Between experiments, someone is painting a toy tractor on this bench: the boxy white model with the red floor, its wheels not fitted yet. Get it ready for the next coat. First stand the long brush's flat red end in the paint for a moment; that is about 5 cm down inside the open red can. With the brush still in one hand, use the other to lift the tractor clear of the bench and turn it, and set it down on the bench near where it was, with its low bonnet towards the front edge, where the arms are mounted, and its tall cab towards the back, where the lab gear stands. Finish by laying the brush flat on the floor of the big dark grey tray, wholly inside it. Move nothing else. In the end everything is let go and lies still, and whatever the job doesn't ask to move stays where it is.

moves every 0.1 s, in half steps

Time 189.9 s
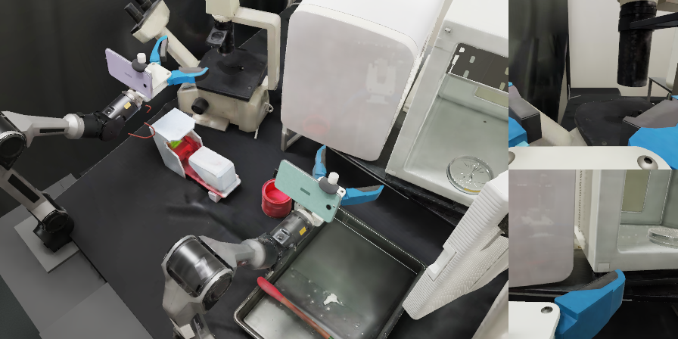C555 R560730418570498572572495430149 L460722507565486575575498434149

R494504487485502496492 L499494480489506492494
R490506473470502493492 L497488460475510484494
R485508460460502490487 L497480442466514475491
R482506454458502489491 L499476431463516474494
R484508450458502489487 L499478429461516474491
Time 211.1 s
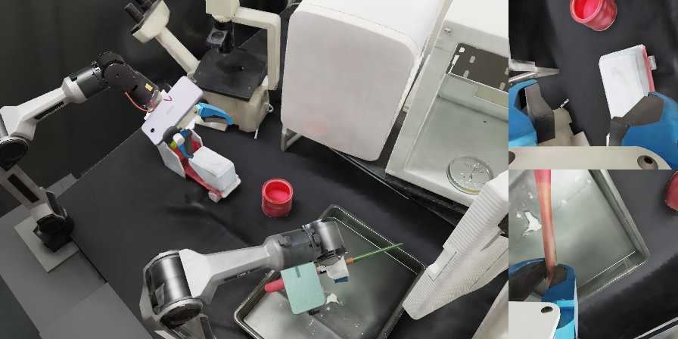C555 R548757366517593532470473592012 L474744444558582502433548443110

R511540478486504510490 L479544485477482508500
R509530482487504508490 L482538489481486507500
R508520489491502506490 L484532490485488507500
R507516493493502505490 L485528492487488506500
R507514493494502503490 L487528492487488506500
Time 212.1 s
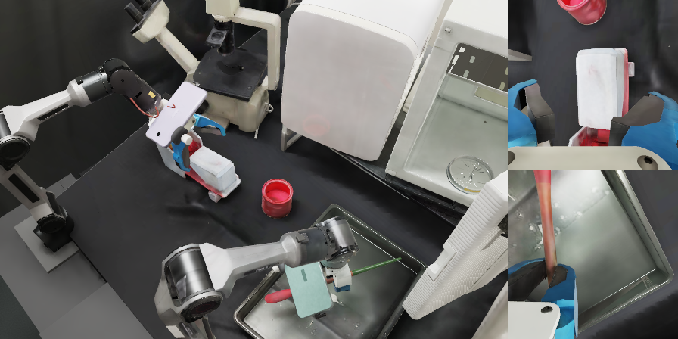C555 R548765363510597523472480594012 L470752441552585497441534426110

R507504495 L491516495494498503500
R506502497 L493512497
R506502497 L493510497
R506502497 L493510497
R506502497 L493510497
R506502499 L495506497
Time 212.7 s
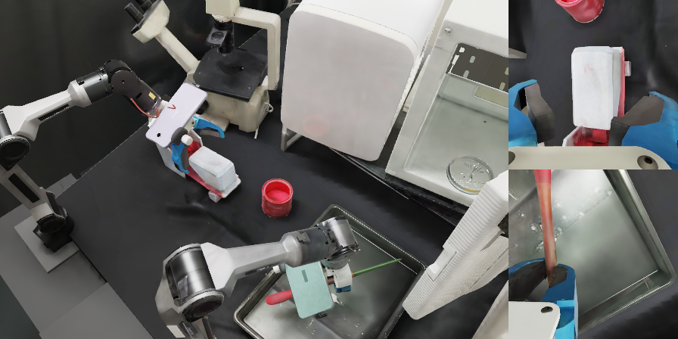C555 R549765362510597522471481594012 L469754441552586496442532425110

R504500499 L498502498
hold
hold
hold
L499524506504498512500
L500548512508496521500
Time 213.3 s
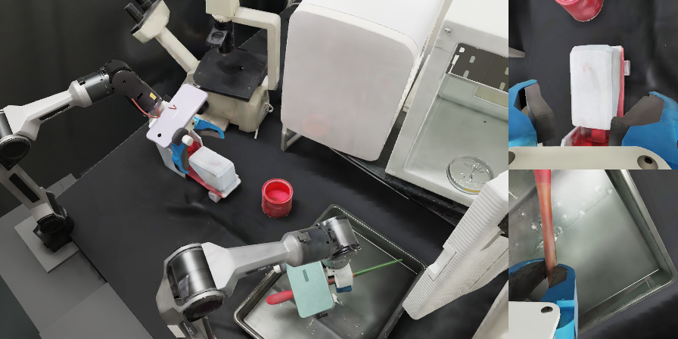C555 R549765362510597522472481594012 L469756441550587496441530425110

L501556518510494525500
L501550520512494524500
L501536520511494518500
L503526518510496514500
L502518514510496513500
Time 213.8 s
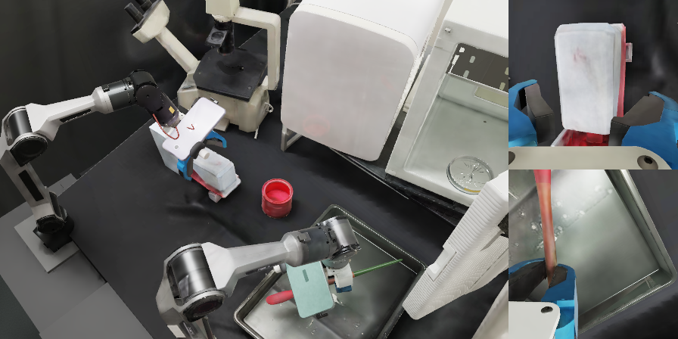C555 R549765362510597522472481594012 L469766444536593502439525425110

L502514514510498511500
L502510512510498509500
L502508512507498507500
L501502508507498505460
L503498506505498503460
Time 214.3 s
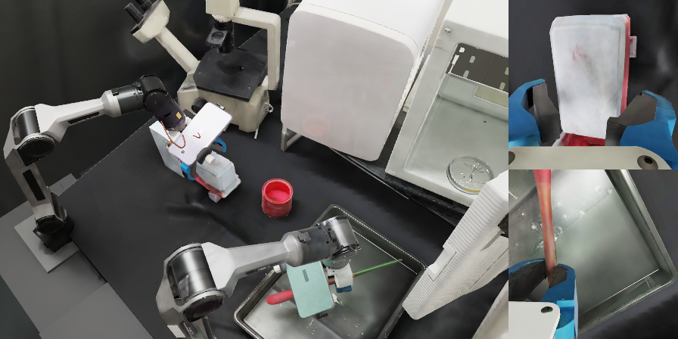C555 R549765362510597522472481594012 L469769445531595506439525425086

L503494504504498501460
L503494504504500499460
L500496502502500502460
L500496502502500502460
L500496502502500502460
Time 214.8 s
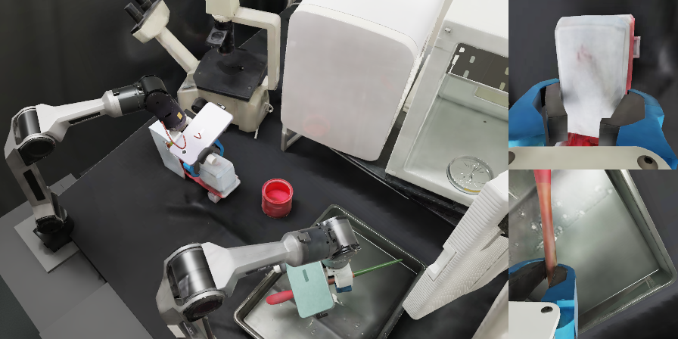C555 R549765362510597522472481594012 L470769445531595507439525425068

L500482500506500497490
L500466502507500493490
L500440502510500486490
L501414504515500479490
L505424505513500480490
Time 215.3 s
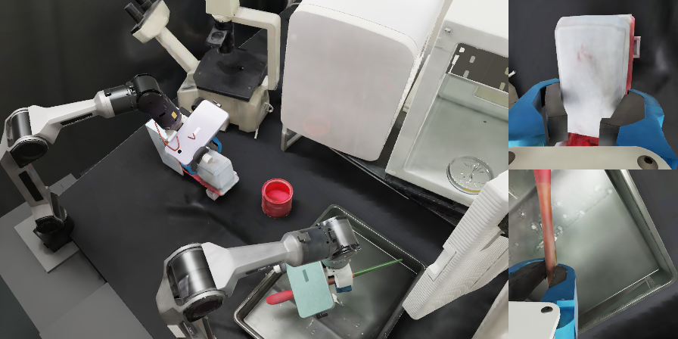C555 R549765362510597522472481594012 L469763445534593511440530426068

L507448507510500486490
L508472509505500491490
L508480509503500493490
L508480509503500493490
L510480509505500493490
L509480507503500493490
L509482507503500493490
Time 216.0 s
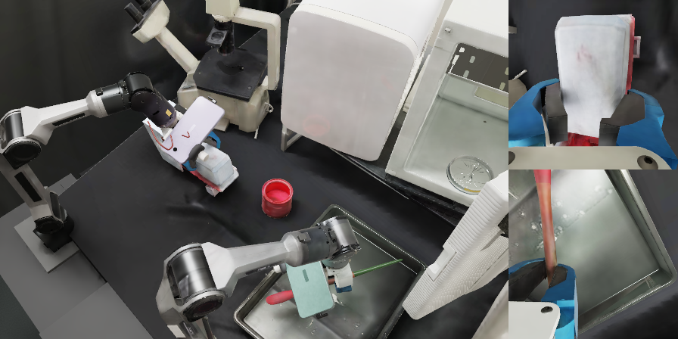C555 R549765362510597522472481594012 L468760445536592512441533427068

L509484507503500493490
L509488505503500493490
L507492503
hold
L498504500
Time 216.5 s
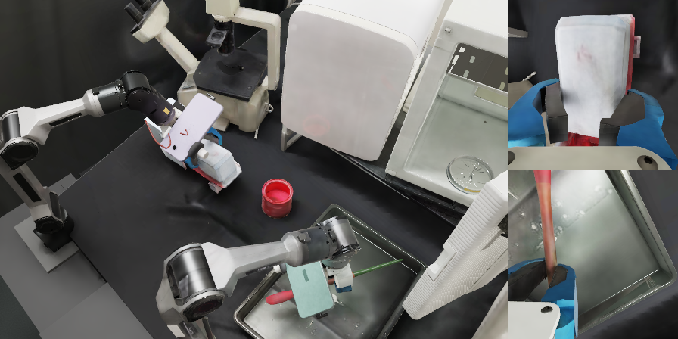C555 R549765362510597522472481594012 L470757445540591514442537427068

L496506499
L496506499
L498504500
hold
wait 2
L490506486501516504490
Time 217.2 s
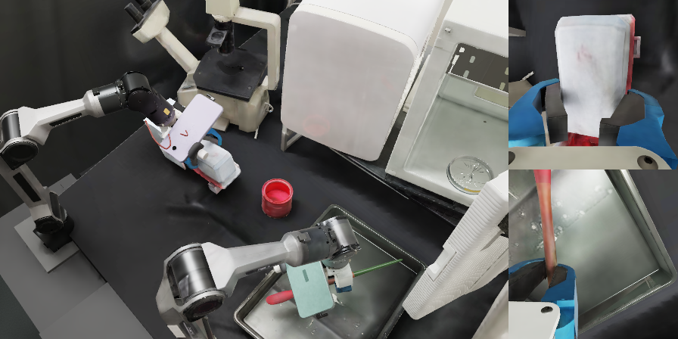C555 R549765362510597522472481594012 L469758445539591513442536427068

L477512473503532506490
L470516464505544505490
L471516458505550505490
L477510459507550503490
L484502464508550501490
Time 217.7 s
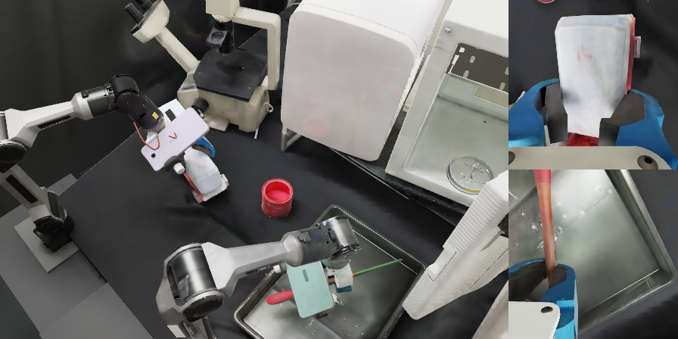C555 R549765362510597522472481594012 L463760440539592507421537450068

L487498468510550498490
L489496469512550498490
L491496471512550498490
L494494475513548496490
L494492477515548495490
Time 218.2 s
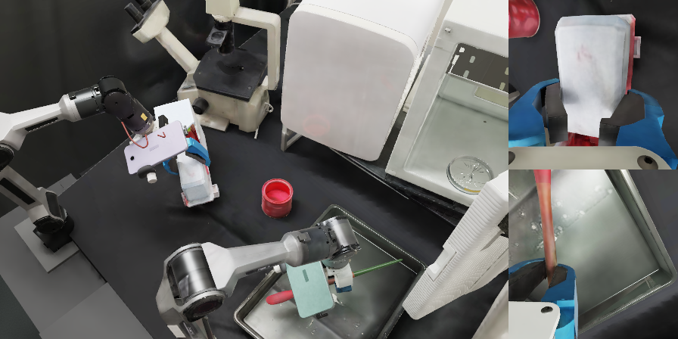C555 R549765362510597522472481594012 L460760436541591502410541484068

L496492476515548495490
L499490480517546495490
L499488482517546495490
L497488484518544497490
L498490486518542497490
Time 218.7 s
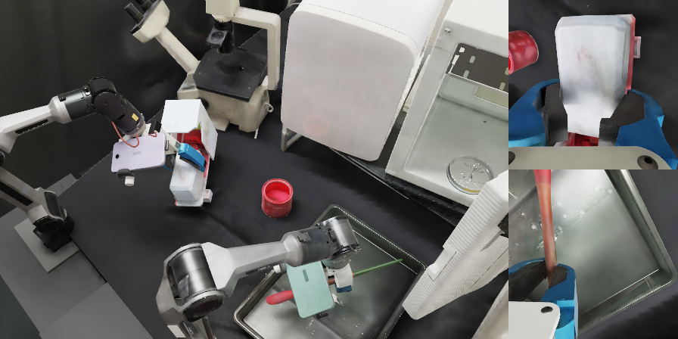C555 R549765362510597522472481594012 L459758434543590502411542518068

L495492485518538497490
L491496485516538497490
L492496487516536497490
L494494491516534497490
L496494488516532497490
